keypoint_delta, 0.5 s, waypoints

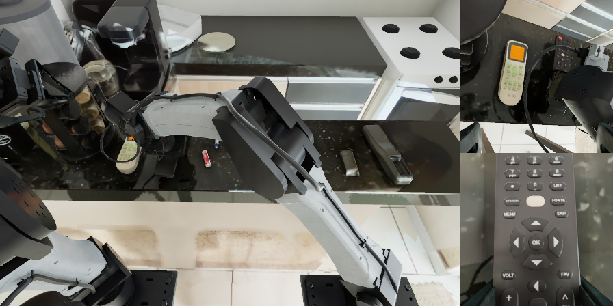R -161 518 441, 3 83 55, 100 2 -9, 48. L -322 288 346, 30 75 59, 90 -43 8, 75. Camera 550, -1 78 62, 100 1 0

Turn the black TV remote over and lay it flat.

R500518500553501498467497506 L500500500496502500504498500
